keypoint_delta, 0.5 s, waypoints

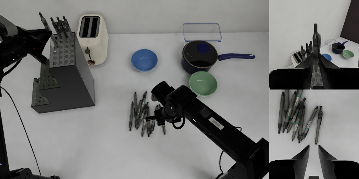R 109 813 260, -8 100 4, 98 7 20, 21. L -257 465 414, 61 23 76, 78 -1 -62, 10. Camera 902, -1 90 44, 100 1 0

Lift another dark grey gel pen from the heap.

R494522503515504494526498489 L491512525494500505509500493
